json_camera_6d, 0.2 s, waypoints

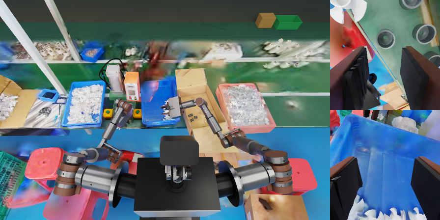R -14 6 1348, -86 22 46, -10 -96 26, 43. L -296 107 1402, 0 54 84, 49 -73 47, 27. Camera 1273, 1 -55 -84
{"right": {"position": [-0.014, 0.006, 1.348], "rotation": [-0.499, -0.181, -0.848, -0.103, -0.959, 0.265], "gripper": 0.043}, "left": {"position": [-0.296, 0.107, 1.402], "rotation": [-0.873, -0.409, 0.265, 0.487, -0.733, 0.474], "gripper": 0.027}}

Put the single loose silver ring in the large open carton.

{"right": {"position": [-0.014, 0.006, 1.348], "rotation": [-0.499, -0.182, -0.848, -0.102, -0.959, 0.266], "gripper": 0.044}, "left": {"position": [-0.298, 0.106, 1.404], "rotation": [-0.867, -0.415, 0.275, 0.498, -0.730, 0.468], "gripper": 0.027}}
